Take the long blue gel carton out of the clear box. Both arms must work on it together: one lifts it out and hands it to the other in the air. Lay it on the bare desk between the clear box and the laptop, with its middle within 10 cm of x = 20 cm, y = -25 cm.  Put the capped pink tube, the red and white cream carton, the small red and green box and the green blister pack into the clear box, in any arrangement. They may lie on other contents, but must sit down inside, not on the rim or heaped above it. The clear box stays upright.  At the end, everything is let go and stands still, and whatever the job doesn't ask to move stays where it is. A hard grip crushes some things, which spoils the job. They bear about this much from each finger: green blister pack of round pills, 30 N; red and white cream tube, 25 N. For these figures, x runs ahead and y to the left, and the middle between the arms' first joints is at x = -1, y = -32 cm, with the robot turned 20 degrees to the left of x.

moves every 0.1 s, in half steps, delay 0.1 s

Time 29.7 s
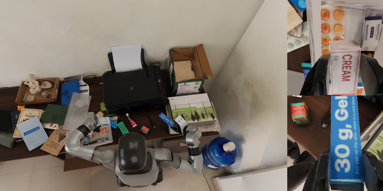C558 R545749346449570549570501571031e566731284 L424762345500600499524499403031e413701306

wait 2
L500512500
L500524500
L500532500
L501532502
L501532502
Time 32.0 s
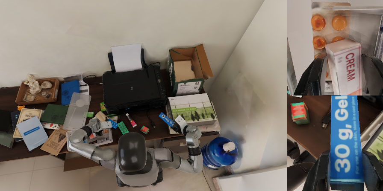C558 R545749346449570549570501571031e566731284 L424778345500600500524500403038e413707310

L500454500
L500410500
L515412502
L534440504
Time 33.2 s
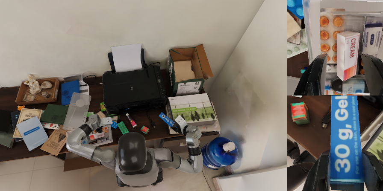C558 R545749346449570549570501571031e566731284 L427764346499600499524499403038e414702308

hold
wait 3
L503500505500502500500e502500506
L515500519502510499500e505502516
L529500538503524498500e513504532
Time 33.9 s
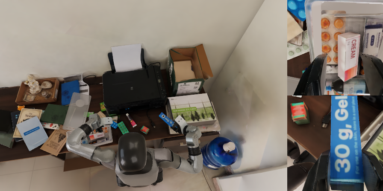C558 R545749346449570549570501571031e566731284 L429763347500600500523500403038e414702309

L545502555505536497500e521508544
L557502566507546496500e530510554
L573502572507556496500e539512561
L583502570506562498500e548514564
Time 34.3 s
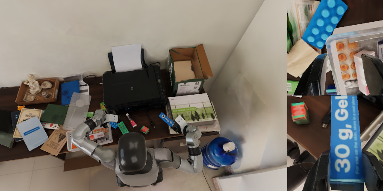C558 R545749346449570549570501571031e566731284 L438764356503600501498501400038e419703317

L593502564506566498500e557516563
L595502555506568501500e563516557
L595502544504568502500e568516551
L590502533503566505500e570516543
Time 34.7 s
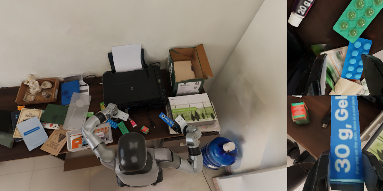C558 R545749346449570549570501571031e566731284 L457766365505600501457503410038e429707329

L583502523503562505500e568514535
L572502516503556508500e564512526
L556500509503546508500e554510518
L541498505503536508500e541506512
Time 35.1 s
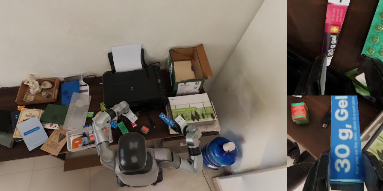C558 R545749346449570549570501571031e566731284 L472768368503600499426501433038e441710335

L524496504503522505500e526502507
L509496506502510503500e514498503
L502494506
L499494506
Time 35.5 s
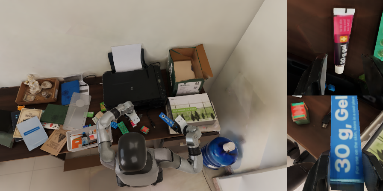C558 R545749346449570549570501571031e566731284 L477768368501600499418500443038e446711336

L498496504
L498496504
L498496504
L497498502
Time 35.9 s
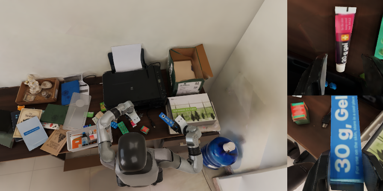C558 R545749346449570549570501571031e566731284 L477768369501600500418500443038e446711336

hold
L497502499
hold
hold
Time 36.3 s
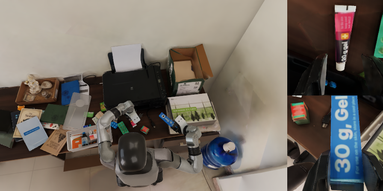C558 R545749346449570549570501571031e566731284 L477768369500600500418500443038e446711336

hold
L500512500
L500524500
L497534499500502500500
L497536499
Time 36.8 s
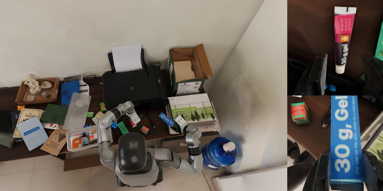C558 R545749346449570549570501571031e566731284 L477770368500600499418499443038e447712337

L497536499500504500500
L497536499
L496530500500504500500
L496530500
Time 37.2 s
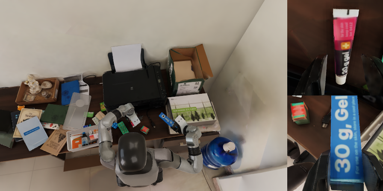C558 R545749346449570549570501571031e566731284 L477776368500600499417499445038e448715337

L497534499
L497538499
L497528502
L497518502
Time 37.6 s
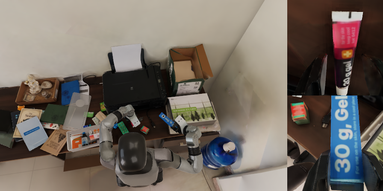C558 R545749346449570549570501571031e566731284 L477781368500600499416500445038e449718336

L496512500
L496510498500500500494
L496508498500500500494
L498506497500500500488
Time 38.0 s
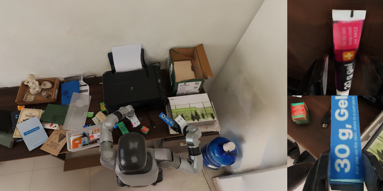C558 R545749346449570549570501571031e566731284 L477782369501600499416500445034e450719336

L496506498500500500488
L496506498500500500488
L496504498499500503488
L498504497499500503494
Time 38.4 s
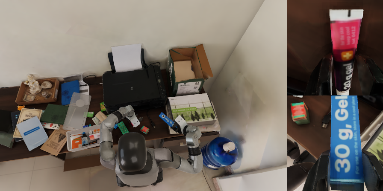C558 R545749346449570549570501571031e566731284 L477782369501600500416501445026e450719336

L496504498498500501494
L498456497498502501494
L500406496498502501504
L482376487
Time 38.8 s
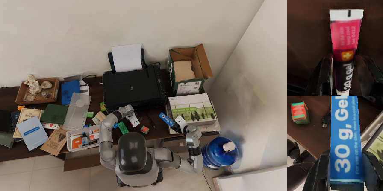C558 R545749346449570549570501571031e566731284 L475779369498600500416499445025e448717336

L473374477498502494500
L482420479498502494500
L507462486498504494500
L518486495500504493500
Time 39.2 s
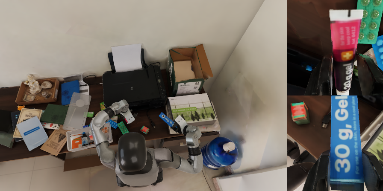C558 R545749346449570549570501571031e566731284 L468762367497600499417497444025e439706334

L513486501501502494500
L514486503503500493500
L512486504503500493500
L509490503
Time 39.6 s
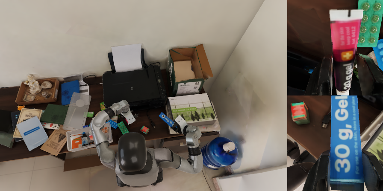C558 R545749346449570549570501571031e566731284 L470762366499600499416498446025e439706334

L507492503
L503496501
hold
hold
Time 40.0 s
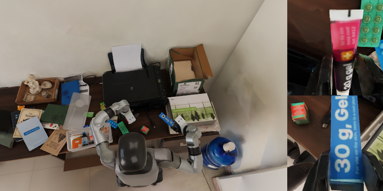C558 R545749346449570549570501571031e566731284 L471760366500600499416500446025e439706334

hold
hold
L492498503501496502500e497498499
L473496506501484502500e487490494
L445494507504466502500e471480485
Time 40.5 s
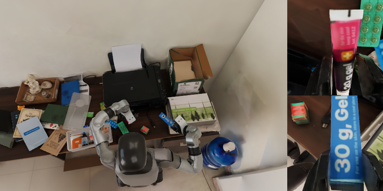C558 R545749346449570549570501571031e566731284 L470760366500600500417500444025e438705333

L414496503504448502500e457470473
L389502493502432503500e446468461
L373506479499420503500e443468451
L361514461498412501500e442472442
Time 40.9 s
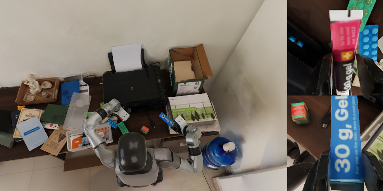C558 R545749346449570549570501571031e566731284 L455757368500600505440504420025e430700328

L361522442496408500500e443478434
L370532424491410501500e450486433
L389538412488416500500e457494437
L411538410487426499500e465500442
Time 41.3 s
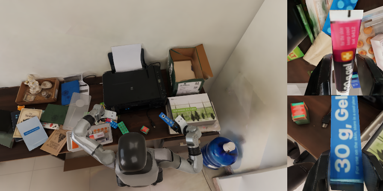C558 R545749346449570549570501571031e566731284 L431757359499600506492506400025e420695316

L438536418486442500500e475504454
L461530439486464500500e485504474
L480522465489484502500e496502491
L488514481494494502500
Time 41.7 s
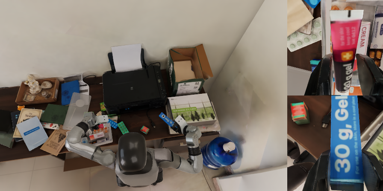C558 R545749346449570549570501571031e566731284 L422761348501600502525501403025e415695308

L492512488495498503500
L494510490
L494510490495500503500
L494510490
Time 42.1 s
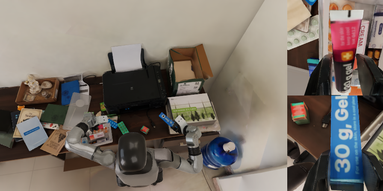C558 R545749346449570549570501571031e566731284 L421761348501600501526501404025e415695307

L496508493
L497506495
L498504497
hold
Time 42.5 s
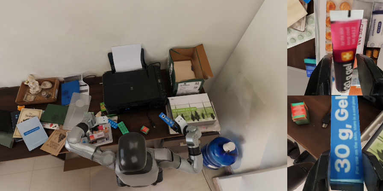C558 R545749346449570549570501571031e566731284 L421762347500600499526499404025e415695308

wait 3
L498512501
L498524501
L500530500
L501530502
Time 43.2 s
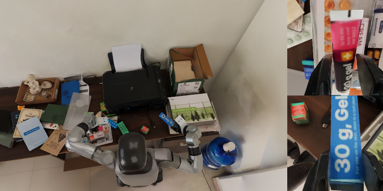C558 R545749346449570549570501571031e566731284 L421765346499600499526499403025e415696309

L501530502
L499530503
L499522503
L499512503
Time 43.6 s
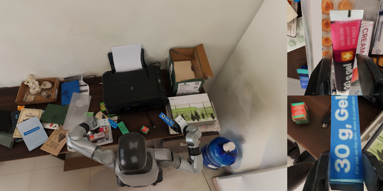C558 R545749346449570549570501571031e566731284 L421771346499600498526499403025e416698311

L501506502
L501506502
L501508502
L501506502500498500514
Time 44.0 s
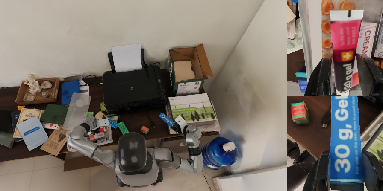C558 R545749346449570549570501571031e566731284 L421773346499600499526499403025e416699312

L501502502500498500507
L500498500
Le496506493
hold
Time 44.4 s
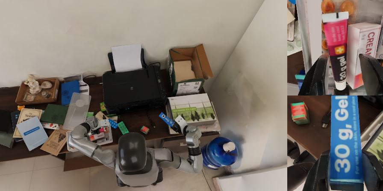C558 R545749346449570549570501571031e566731284 L421774346499600498526499403033e416699312

L502496506
L505494508
L516456506
L531416511
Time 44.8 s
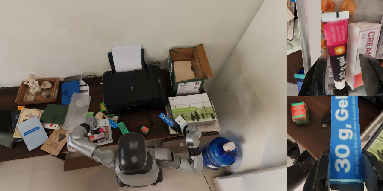C558 R545749346449570549570501571031e566731284 L421773347499600499526499404033e416699312

L525436505
L508478495
L500500493
hold
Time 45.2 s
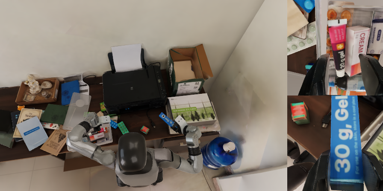C558 R545749346449570549570501571031e566731284 L424763348499600499526499403033e416696310

hold
hold
hold
hold
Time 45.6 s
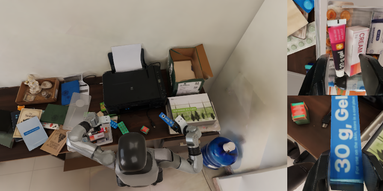C558 R545749346449570549570501571031e566731284 L425763348499600499526499403033e416696310

L502500503e501500502
L514498515501508502500e506500513
L534494531504516502500e517498530
L556490547505526504500e529496545
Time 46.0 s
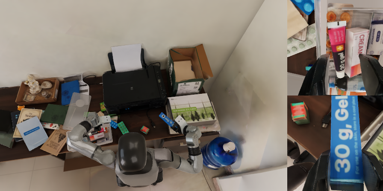C558 R545749346449570549570501571031e566731284 L426763349499600499523499403033e417696312

L581492552506532501500e539498558
L604494555504538500500e550502563
L628496548504542495500e561508565
L648498538503544491500e569512563
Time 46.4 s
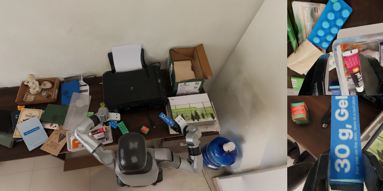C558 R545749346449570549570501571031e566731284 L442763357497600501500501400033e425696322

L661500518500544486500e574518557
L668502499498544482500e579522549
L666502481495540482500e578524540
L656500466494536480500e576524530
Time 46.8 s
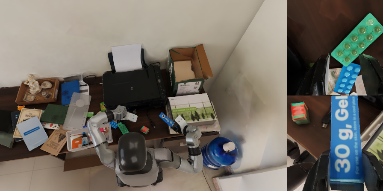C558 R545749346449570549570501571031e566731284 L471765359504600499469500405033e439700333

L638498456491532479500e568522521
L616496454491526482500e555518512
L588494460492518484500e543516508
L555492474495510489500e525508503
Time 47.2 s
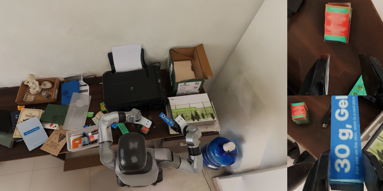C558 R545749346449570549570501571031e566731284 L495766350514599491450499413033e451704337

L524492489498504494500e510502501
L509494499
L503496501
L503496501
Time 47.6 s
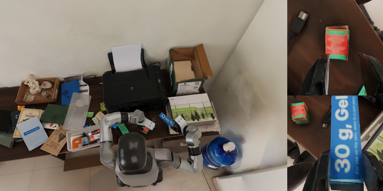C558 R545749346449570549570501571031e566731284 L500765348517598489447500415033e454705337

L503496501
L503496501
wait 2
L502510503500498500518
L506522506500496500518
L504532507500496500509
L503536508
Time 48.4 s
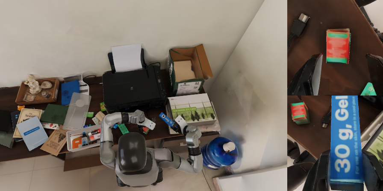C558 R545749346449570549570501571031e566731284 L501767348518598488448499414049e454707337

L499538510501496502500
L499538510
L495538508
L493540504
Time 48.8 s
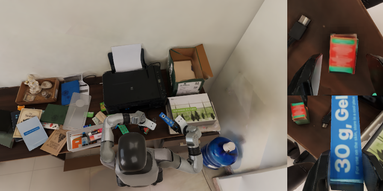C558 R545749346449570549570501571031e566731284 L502772349519597488450499413050e456711337

L492542503
L492540503
L492530503
L492522503
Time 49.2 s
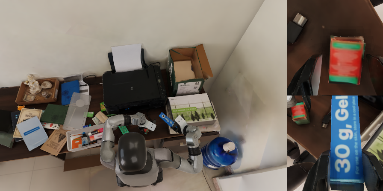C558 R545749346449570549570501571031e566731284 L503778349520597488451499413050e457714337

L493514500500502504494
L493512500500502504494
L492510498500500504488
L492510498500500504488
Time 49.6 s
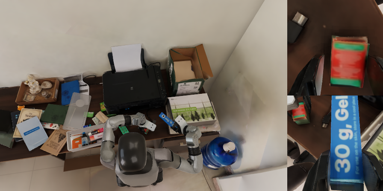C558 R545749346449570549570501571031e566731284 L503779350520597489451500413043e457715337

L491510497500500504488
L492510498500502504488
L492508498500502504488
L492508498500500504488
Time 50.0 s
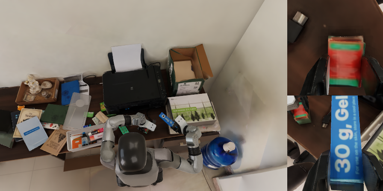C558 R545749346449570549570501571031e566731284 L503779350519597489451500413031e457715337

L492508495499500503494
L493508497499500503494
L493460497499500503494
L492412498499500503504
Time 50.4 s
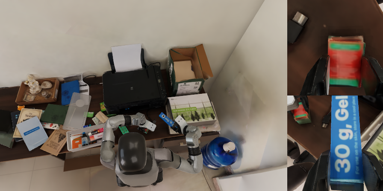C558 R545749346449570549570501571031e566731284 L502778350519598490451501413031e457714337

L479392490
L472400482
L478440481
L499470484
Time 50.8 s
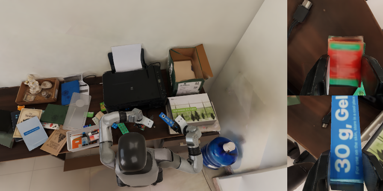C558 R545749346449570549570501571031e566731284 L496763350516598491452500412031e451704337

L511488491
L509490499
L510490501
L510490501
